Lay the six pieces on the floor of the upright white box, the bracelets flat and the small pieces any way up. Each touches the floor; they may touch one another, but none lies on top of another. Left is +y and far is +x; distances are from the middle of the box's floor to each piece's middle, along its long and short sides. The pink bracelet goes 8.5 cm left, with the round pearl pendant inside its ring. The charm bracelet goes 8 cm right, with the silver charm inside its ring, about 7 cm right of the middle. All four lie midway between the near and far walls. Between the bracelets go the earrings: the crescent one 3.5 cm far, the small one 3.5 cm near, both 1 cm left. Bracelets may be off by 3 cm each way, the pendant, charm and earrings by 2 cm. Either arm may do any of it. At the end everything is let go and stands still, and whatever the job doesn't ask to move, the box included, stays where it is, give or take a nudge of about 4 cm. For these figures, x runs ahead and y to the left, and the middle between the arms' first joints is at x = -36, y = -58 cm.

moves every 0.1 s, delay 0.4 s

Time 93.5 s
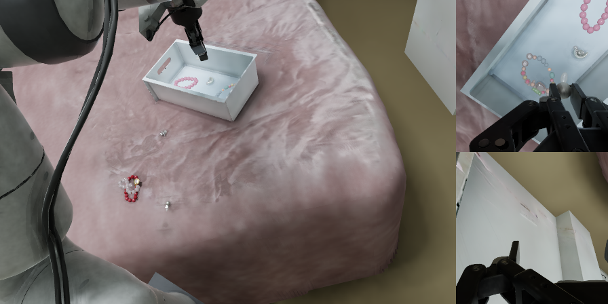C553 R614583261527586542415502552088e522542142 L448642430498600504485496599019e438529318

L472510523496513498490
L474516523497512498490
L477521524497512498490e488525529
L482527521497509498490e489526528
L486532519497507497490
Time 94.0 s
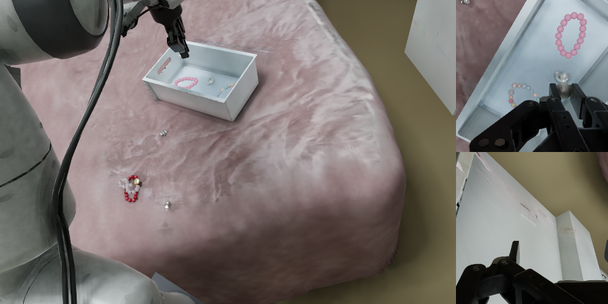C553 R614583261527586542415502552088e522542142 L434642437498600503497497600019e436533323

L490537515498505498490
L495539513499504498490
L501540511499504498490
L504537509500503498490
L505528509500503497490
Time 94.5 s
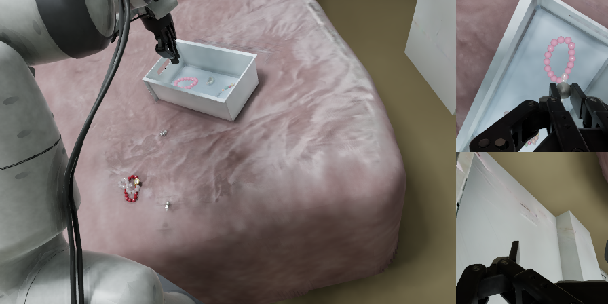C553 R614583261527586542415502552088e522542142 L424651442498600501506499600019e432539331

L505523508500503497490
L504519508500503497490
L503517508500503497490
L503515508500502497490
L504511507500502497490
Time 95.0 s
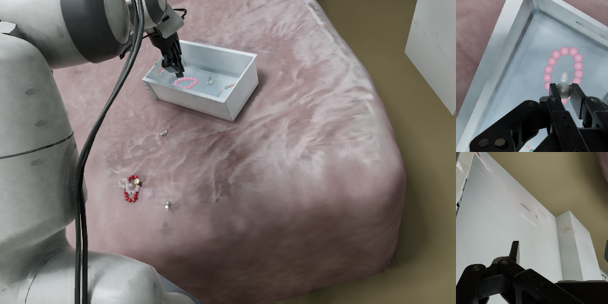C553 R614583261527586542415502552088e522542142 L423665443497600500507500600019e432545336

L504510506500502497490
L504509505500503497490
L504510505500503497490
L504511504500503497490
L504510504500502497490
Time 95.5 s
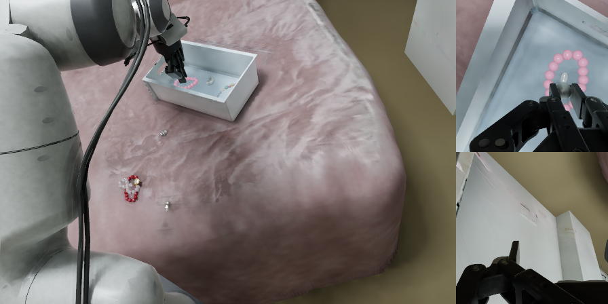C553 R614583261527586542415502552088e522542142 L423670443497600500507500600019e433548338

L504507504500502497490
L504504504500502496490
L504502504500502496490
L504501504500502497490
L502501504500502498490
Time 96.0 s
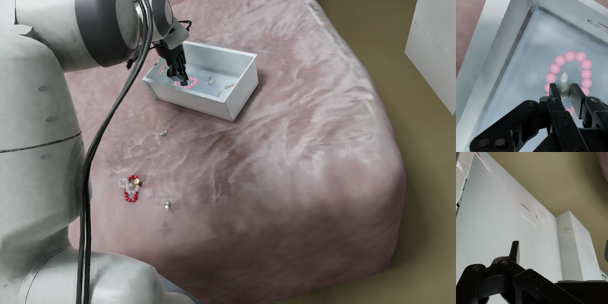C553 R614583261527586542415502552088e522542142 L423673443497600500507500600019e433549339

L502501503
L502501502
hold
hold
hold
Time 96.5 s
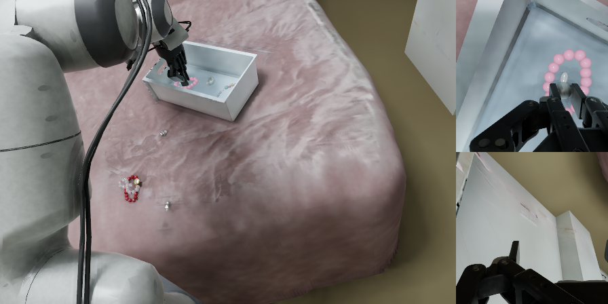C553 R614583261527586542415502552088e522542142 L424673444499600500508500600019e432550340

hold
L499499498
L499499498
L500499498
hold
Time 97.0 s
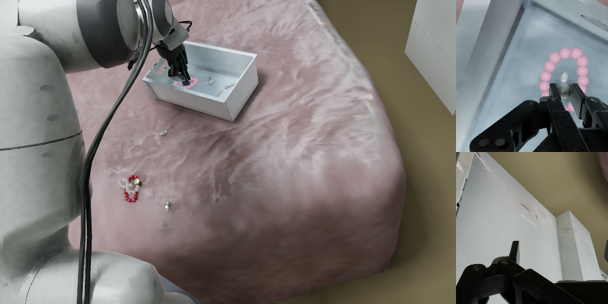C553 R614583261527586542415502552088e522542142 L424674445499600501509499600019e432550340

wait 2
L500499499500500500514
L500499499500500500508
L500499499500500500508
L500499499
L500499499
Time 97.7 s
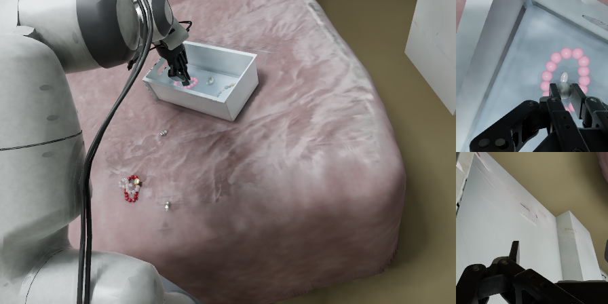C553 R614583261527586542415502552088e522542142 L424674444499600500509500600019e432550340

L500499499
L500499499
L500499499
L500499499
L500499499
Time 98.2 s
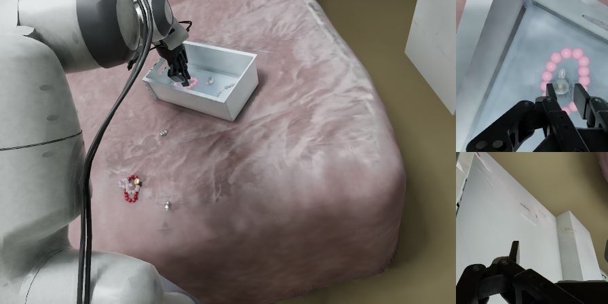C553 R614583261527586542415502552088e522542142 L424674444500600500509500600026e432550340

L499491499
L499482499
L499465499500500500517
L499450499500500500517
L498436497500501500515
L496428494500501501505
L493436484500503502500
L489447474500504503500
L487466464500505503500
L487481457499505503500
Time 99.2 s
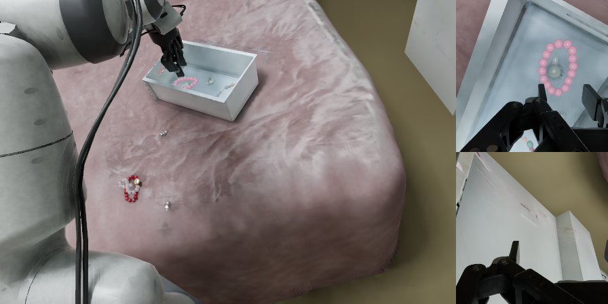C553 R614583261527586542415502552088e522542142 L425660445502600500509500600044e431544336

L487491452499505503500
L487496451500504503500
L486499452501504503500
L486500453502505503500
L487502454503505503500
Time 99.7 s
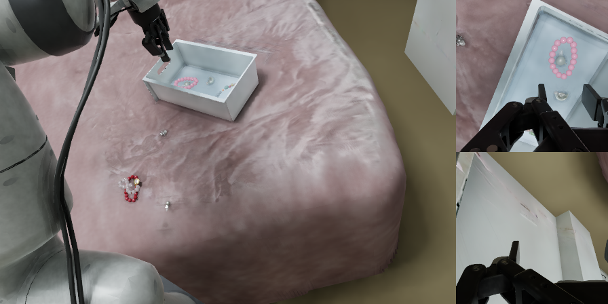C553 R614583261527586542415502552088e522542142 L422642438502600500512500599044e429534326

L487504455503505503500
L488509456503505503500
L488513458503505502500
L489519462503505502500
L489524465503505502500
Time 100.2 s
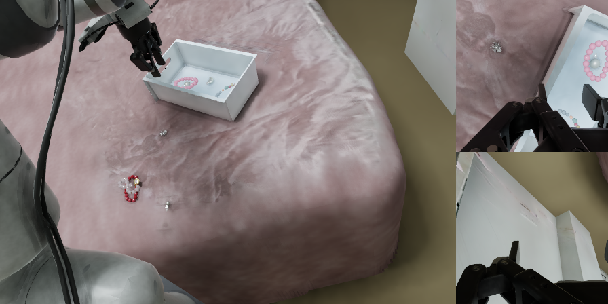C553 R614583261527586542415502552088e522542142 L418642422502600498516502599044e427526316

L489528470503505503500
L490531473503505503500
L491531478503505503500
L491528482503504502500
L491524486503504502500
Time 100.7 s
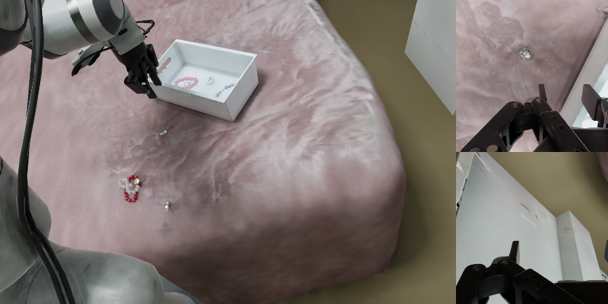C553 R614583261527586542415502552088e522542142 L415648409502600498521502598044e426522308

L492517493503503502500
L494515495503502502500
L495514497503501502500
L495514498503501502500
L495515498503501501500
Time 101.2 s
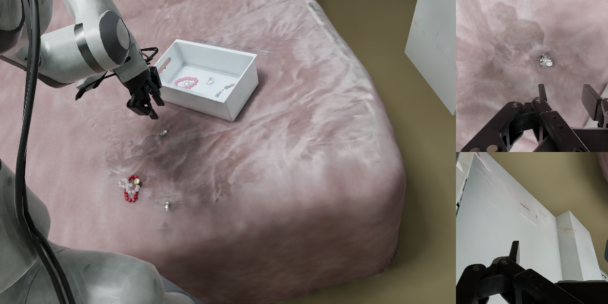C553 R614583261527586542415502552088e522542142 L413657401501600498525502597044e426522308

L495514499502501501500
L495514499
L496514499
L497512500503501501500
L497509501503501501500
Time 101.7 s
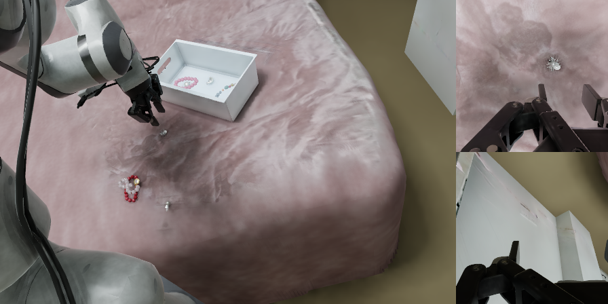C553 R614583261527586542415502552088e522542142 L412661399501600498525502597044e426522308

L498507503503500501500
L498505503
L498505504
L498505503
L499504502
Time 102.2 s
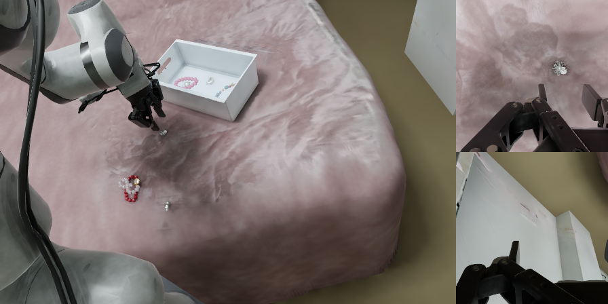C553 R614583261527586542415502552088e522542142 L411664397500600498526502597044e426523309

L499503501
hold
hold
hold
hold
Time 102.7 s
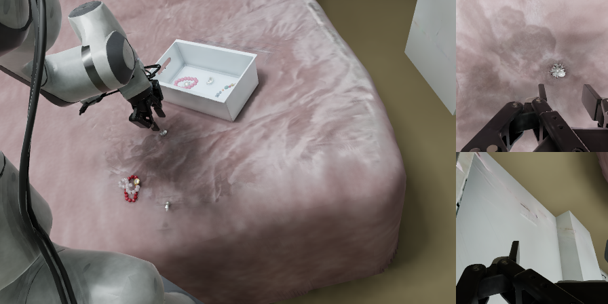C553 R614583261527586542415502552088e522542142 L411665398499600500526500597044e426523310

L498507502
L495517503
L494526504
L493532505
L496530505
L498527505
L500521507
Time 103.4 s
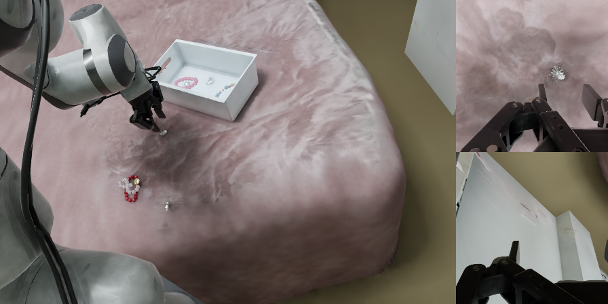C553 R614583261527586542415502552088e522542142 L411666398499600501525500597044e426523311

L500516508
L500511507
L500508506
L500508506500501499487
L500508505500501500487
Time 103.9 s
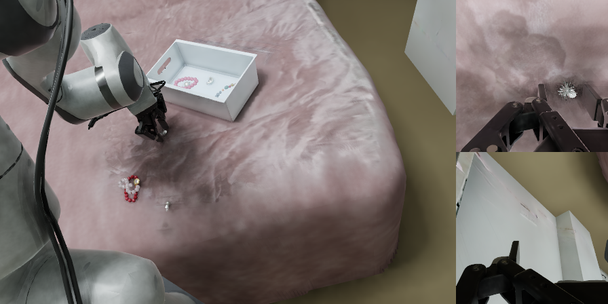C553 R614583261527586542415502552088e522542142 L409677397499600500525500597044e426528318

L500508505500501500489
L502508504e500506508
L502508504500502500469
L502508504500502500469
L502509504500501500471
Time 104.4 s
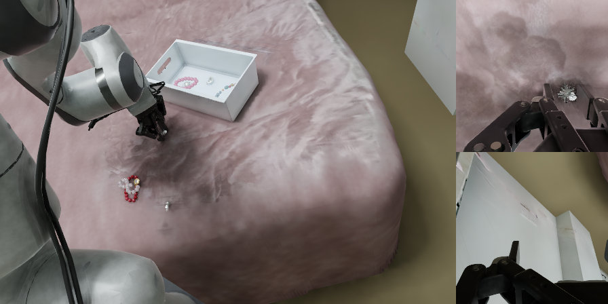C553 R614583261527586542415502552088e522542142 L408677398500600500525500597031e426528318

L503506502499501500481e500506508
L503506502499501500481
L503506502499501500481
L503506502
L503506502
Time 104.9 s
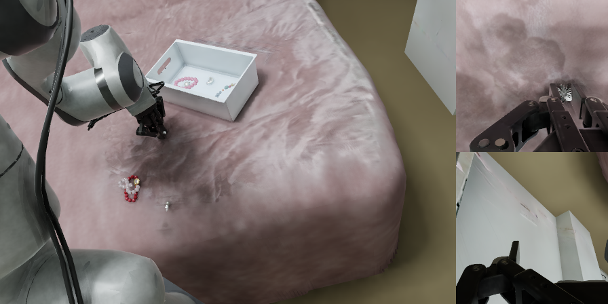C553 R614583261527586542415502552088e522542142 L408677398500600501525499597019e425528318

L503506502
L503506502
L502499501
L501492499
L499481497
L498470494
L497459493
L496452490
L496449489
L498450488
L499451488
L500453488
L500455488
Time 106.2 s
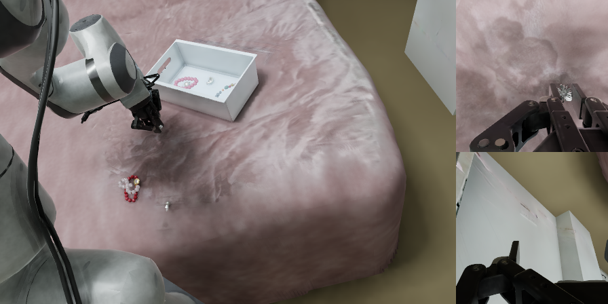C553 R614583261527586542415502552088e522542142 L408669399500600502527498596019e425525313

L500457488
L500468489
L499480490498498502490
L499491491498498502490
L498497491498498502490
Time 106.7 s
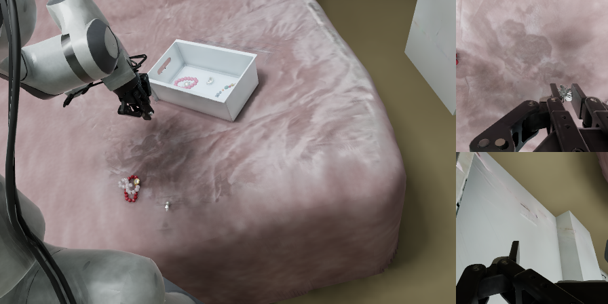C553 R614583261527586542415502552088e522542142 L408655398501600502528498596019e423520303

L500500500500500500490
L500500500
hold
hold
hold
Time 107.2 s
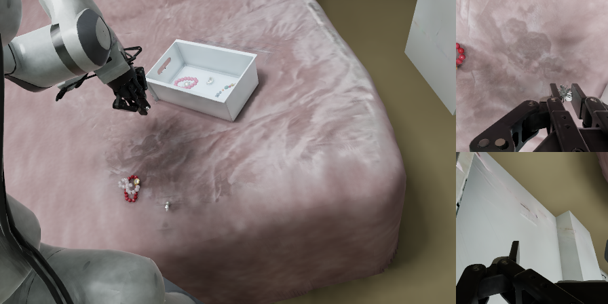C553 R614583261527586542415502552088e522542142 L408650398502600502528498596019e423518299

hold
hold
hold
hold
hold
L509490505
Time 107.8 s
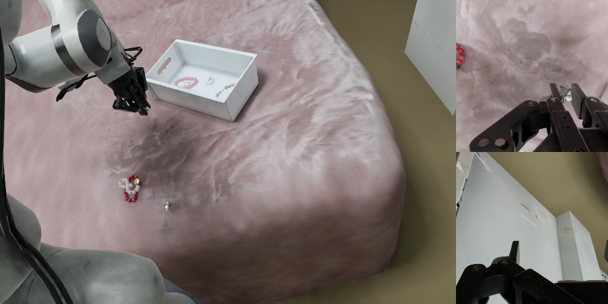C553 R614583261527586542415502552088e522542142 L408650398501600502528498596019e423518299

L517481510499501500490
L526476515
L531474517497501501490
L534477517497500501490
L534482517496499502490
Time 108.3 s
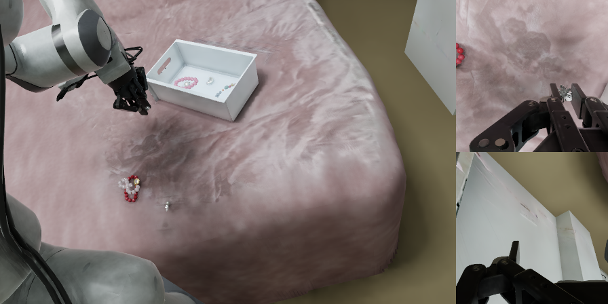C553 R614583261527586542415502552088e522542142 L408650398501600502528497596019e423518299

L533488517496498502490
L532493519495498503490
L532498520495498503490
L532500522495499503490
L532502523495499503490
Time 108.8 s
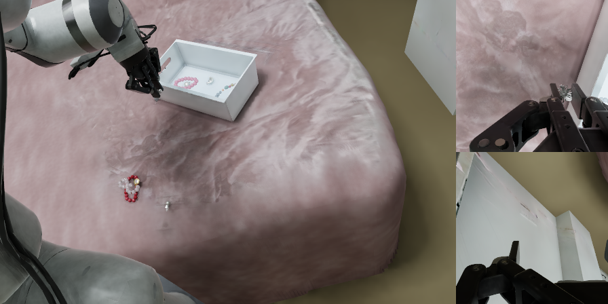C553 R614583261527586542415502552088e522542142 L420642405502600503532496595019e426518300

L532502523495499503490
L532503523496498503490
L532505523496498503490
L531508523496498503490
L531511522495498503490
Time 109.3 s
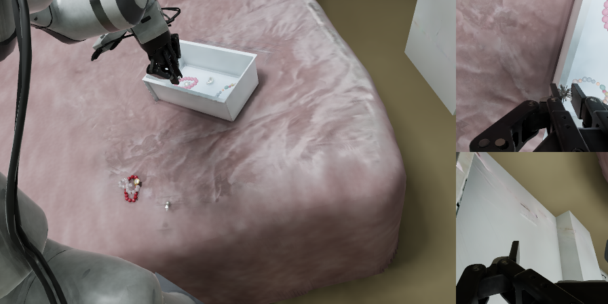C553 R614583261527586542415502552088e522542142 L432641411502600501533498594019e429520304

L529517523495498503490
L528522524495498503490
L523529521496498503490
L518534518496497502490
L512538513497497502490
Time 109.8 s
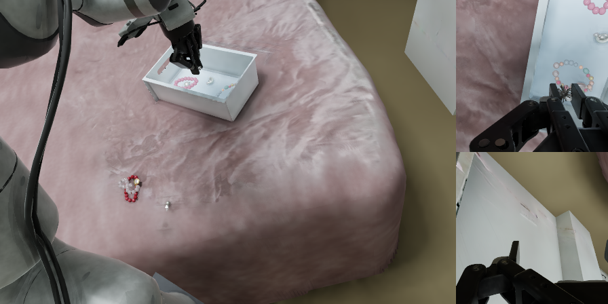C553 R614583261527586542415502552088e522542142 L446643419500600500535500594019e434525312

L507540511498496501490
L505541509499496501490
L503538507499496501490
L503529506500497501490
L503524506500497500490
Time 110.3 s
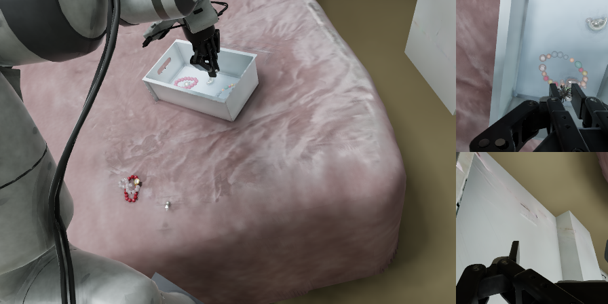C553 R614583261527586542415502552088e522542142 L454654424498600497536504593019e438531321

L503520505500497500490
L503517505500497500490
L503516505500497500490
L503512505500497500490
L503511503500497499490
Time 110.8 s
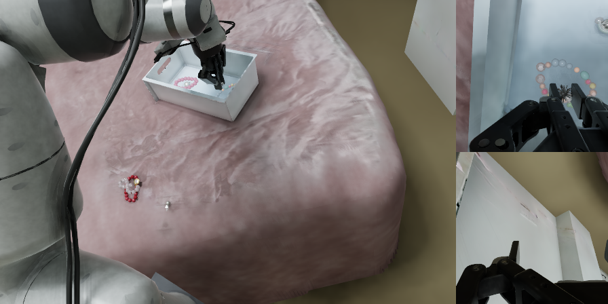C553 R614583261527586542415502552088e522542142 L454666424497600496536505593019e440537327

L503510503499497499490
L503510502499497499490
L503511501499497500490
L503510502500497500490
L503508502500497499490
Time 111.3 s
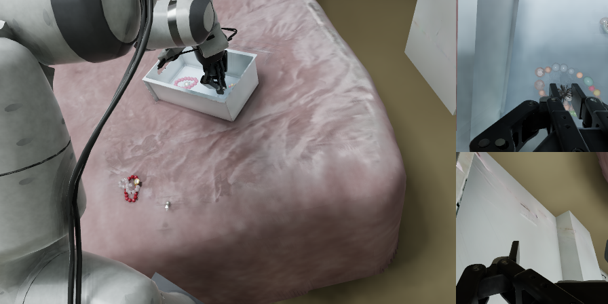C553 R614583261527586542415502552088e522542142 L454671424497600496536504593019e441539329

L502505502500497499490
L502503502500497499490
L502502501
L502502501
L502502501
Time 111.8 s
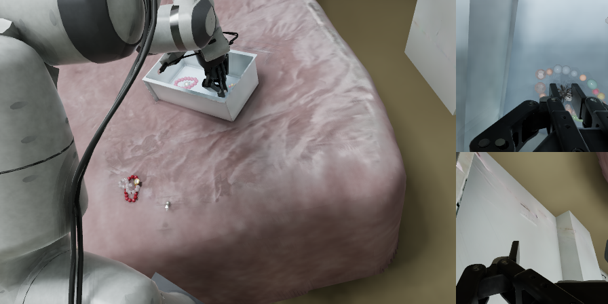C553 R614583261527586542415502552088e522542142 L454673424497600496536504593019e441540330

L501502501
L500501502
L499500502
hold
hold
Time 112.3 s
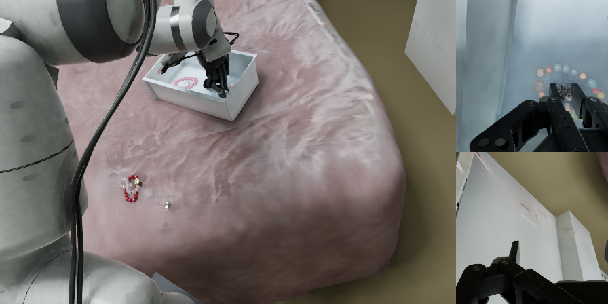C553 R614583261527586542415502552088e522542142 L455674424498600496534504594019e441540330

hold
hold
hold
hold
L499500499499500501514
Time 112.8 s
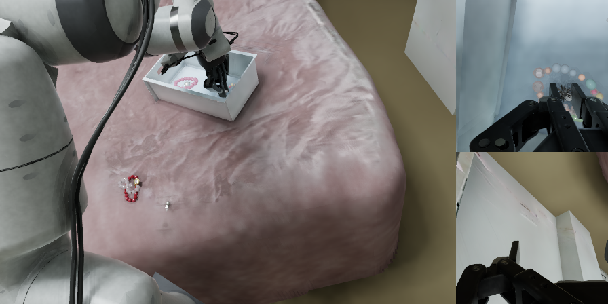C553 R614583261527586542415502552088e522542142 L454674425499600496533504594019e441540331

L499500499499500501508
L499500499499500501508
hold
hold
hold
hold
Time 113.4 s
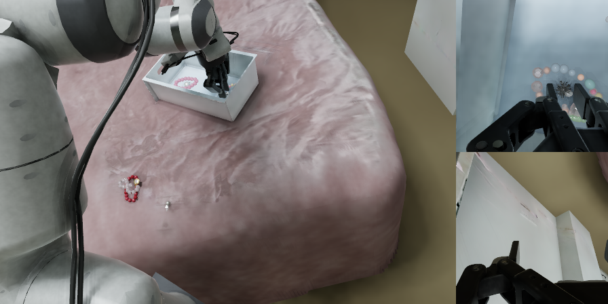C553 R614583261527586542415502552088e522542142 L455674425498600496533504594026e441541331

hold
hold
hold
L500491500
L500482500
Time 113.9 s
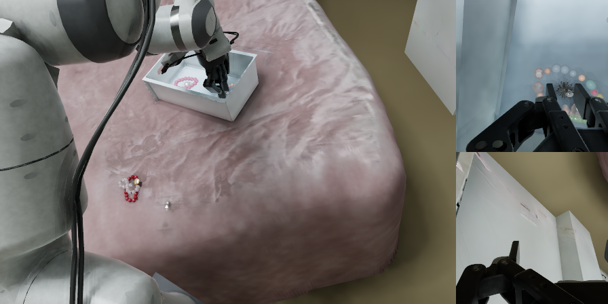C553 R614583261527586542415502552088e522542142 L454674425498600496533505594026e441541331

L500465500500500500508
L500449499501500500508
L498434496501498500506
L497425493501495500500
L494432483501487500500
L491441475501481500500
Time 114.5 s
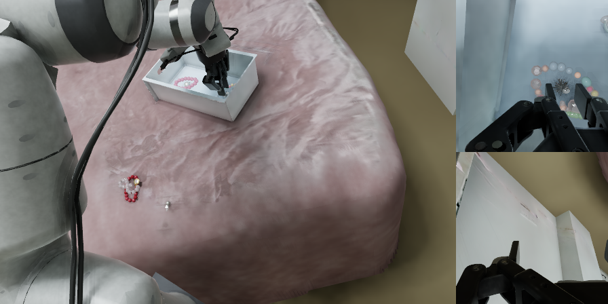C553 R614583261527586542415502552088e522542142 L455672425498600495533505594028e440540331

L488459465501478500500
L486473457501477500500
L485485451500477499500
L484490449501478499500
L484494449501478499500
